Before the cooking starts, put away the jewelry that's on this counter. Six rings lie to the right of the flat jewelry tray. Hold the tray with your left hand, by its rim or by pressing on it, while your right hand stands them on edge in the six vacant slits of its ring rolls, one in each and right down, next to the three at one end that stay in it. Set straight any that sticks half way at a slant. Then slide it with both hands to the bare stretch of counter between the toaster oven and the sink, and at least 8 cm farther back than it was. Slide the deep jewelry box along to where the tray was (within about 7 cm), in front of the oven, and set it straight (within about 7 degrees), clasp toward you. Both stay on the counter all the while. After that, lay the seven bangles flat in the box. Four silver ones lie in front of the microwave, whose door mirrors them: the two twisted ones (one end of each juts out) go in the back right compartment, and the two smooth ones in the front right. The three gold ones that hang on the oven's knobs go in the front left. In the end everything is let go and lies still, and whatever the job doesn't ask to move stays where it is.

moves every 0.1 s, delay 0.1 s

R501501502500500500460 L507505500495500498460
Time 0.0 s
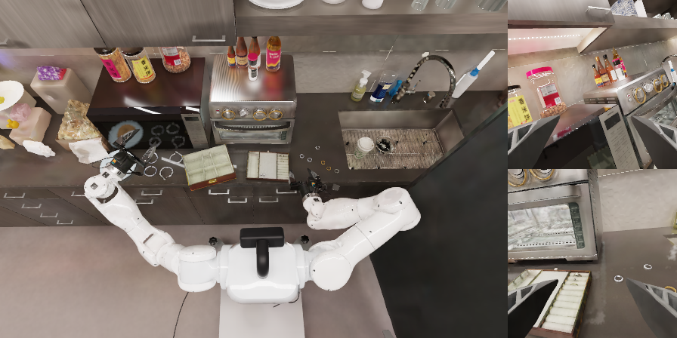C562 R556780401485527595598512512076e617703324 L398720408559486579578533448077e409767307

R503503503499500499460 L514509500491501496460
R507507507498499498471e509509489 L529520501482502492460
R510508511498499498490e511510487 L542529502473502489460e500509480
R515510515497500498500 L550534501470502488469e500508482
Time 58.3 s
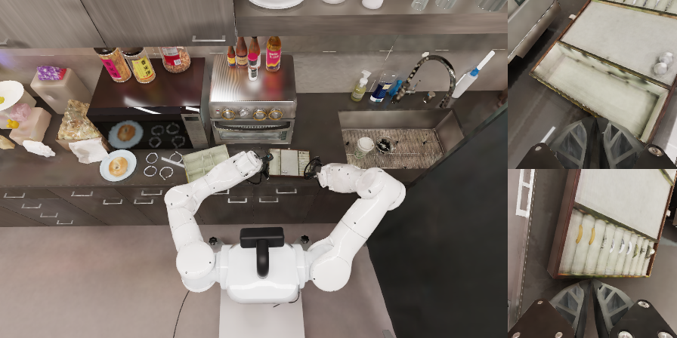C562 R577806413489582556483443580000e599686334 L520806418539583539547519414000e432745345

R539499506501499501500 L550500497504497492500
R539499506 L549501498503497492500
R539500505e506505498 L550500498503497491500
R539500505e504506500 L549500498504497491500
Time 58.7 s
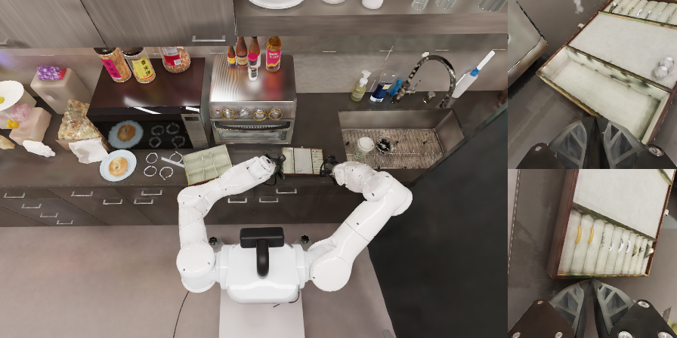C562 R597806416488581557483442580000e604689331 L540806420545575549556520419000e445751347

R537500507 L547501500504497492500
R535500508 L546500502503497493500
R527500515 L538500509503497493500
R521500521 L532500514503498493500
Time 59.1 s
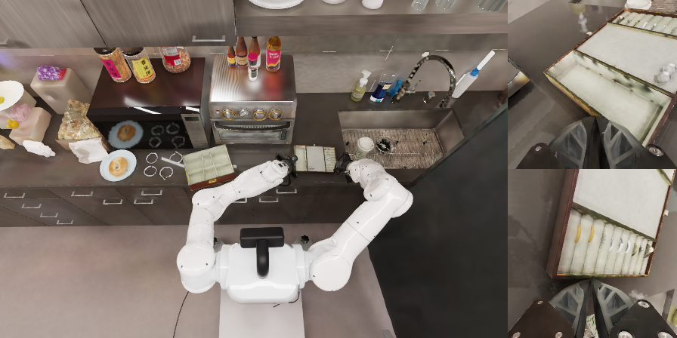C562 R613806420488582557483442580000e606693332 L556806423548566557563520425000e458755346

R509499529 L520501521503498494500
R502498533 L513500525503498494500
R495498531 L506500524502498496500
R493498527502499501500 L504500520502498497500
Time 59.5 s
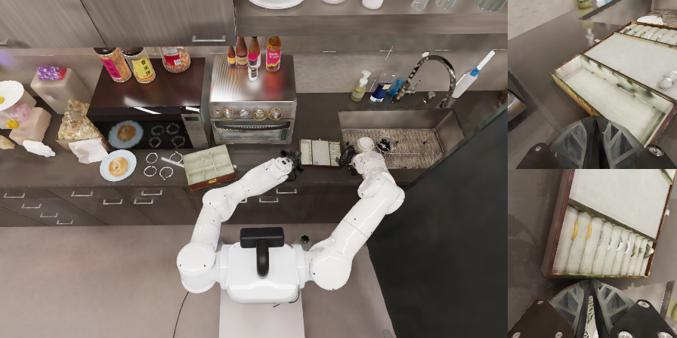C562 R619806429489582556483443580000e605700336 L562806432551559562567518428000e467755346

R493499519 L504500512502499497500
R493499512 L504501506
R502499506 L497500501
R509499503 L488500499
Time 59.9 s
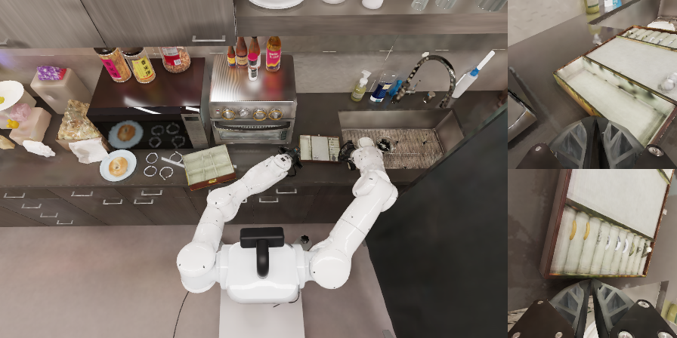C562 R619806436488581557483441579000e603705340 L562806439551556565569518430000e471753346

R508500501 L489502499
R504501500 L493504500
L499503498
L498503499
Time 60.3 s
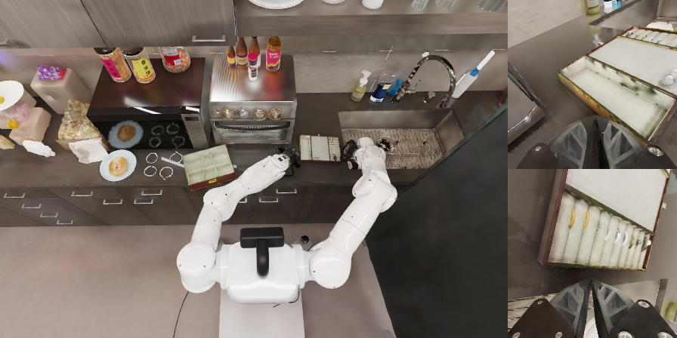C562 R621806437488581558483441579000e603707340 L560806439552556565569518430000e467754347

R498500500 L498503500
R498501500 L498503500
L498502500
L499502500
hold
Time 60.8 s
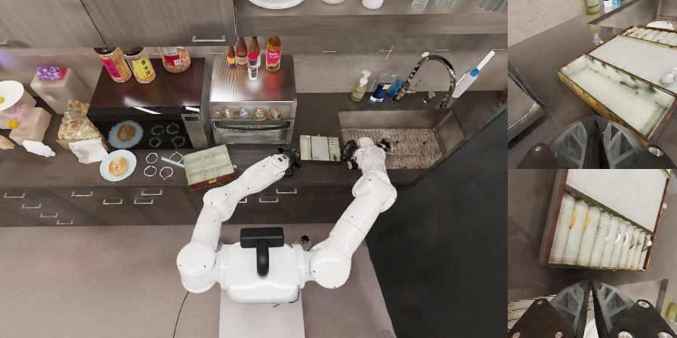C562 R621806437487581558483441579000e603707340 L560806439552556565569517430000e467754347

hold
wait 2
R502493498 L493495496
R504486497 L485490492
R508476491 L465480488496500502528
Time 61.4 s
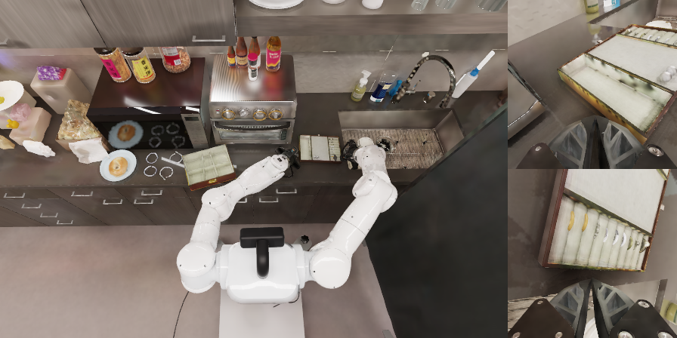C562 R621804437487581557483441579000e604705339 L558805437552556564569517429000e463754347

R509471485 L451474484491501505528
R507469478 L438464485486503509519
R503470473 L433462484482504513500
R501472469 L433462489484500511500
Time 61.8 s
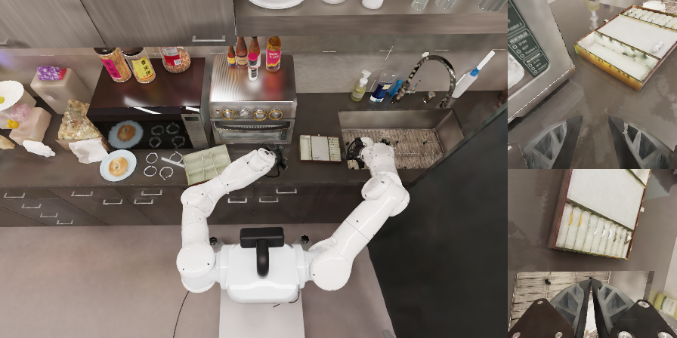C562 R623792430487581558482441579000e607695332 L537797428546573549564510424027e445748348

R500473469 L436467490486496509500
R500478473 L442478494490488506500e465444500
R500482478 L440485501495482506500e470465494
R501489485 L448497499497477503500
